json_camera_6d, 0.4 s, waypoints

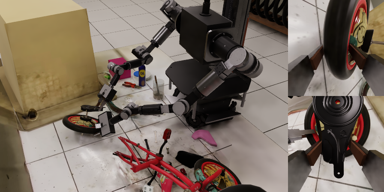R -310 81 2024, -51 86 0, -47 -28 84, 50. L -319 222 1922, -71 38 60, -22 -92 32, 48. Camera 1373, 0 -83 -56
{"right": {"position": [-0.310, 0.081, 2.024], "rotation": [-0.720, -0.433, -0.543, -0.467, -0.276, 0.840], "gripper": 0.050}, "left": {"position": [-0.319, 0.222, 1.922], "rotation": [-0.670, -0.093, -0.737, -0.221, -0.922, 0.318], "gripper": 0.048}}

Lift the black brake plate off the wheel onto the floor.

{"right": {"position": [-0.299, 0.076, 2.021], "rotation": [-0.716, -0.442, -0.541, -0.463, -0.280, 0.841], "gripper": 0.009}, "left": {"position": [-0.319, 0.221, 1.922], "rotation": [-0.672, -0.097, -0.734, -0.220, -0.920, 0.323], "gripper": 0.006}}
